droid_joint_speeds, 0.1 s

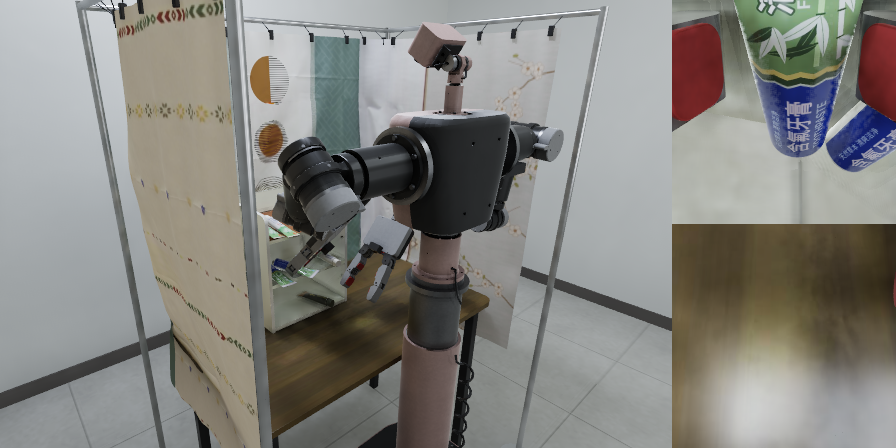R joints -86 97 90 -97 34 99 -85, 298 7 124, 0 65 -76, 100 0 0, 106. L joints -131 -115 -35 70 19 -105 -75, 468 133 183, 59 25 -77, -38 93 0, 39. Camera -596 848 805, 72 -60 -34, -64 -77 0

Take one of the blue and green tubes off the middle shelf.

[0.00, 0.00, 0.00, 0.00, 0.00, 0.00, 0.00, 0.00, 0.01, -0.05, 0.00, -0.07, 0.05, 0.02, -0.02, 0.67]
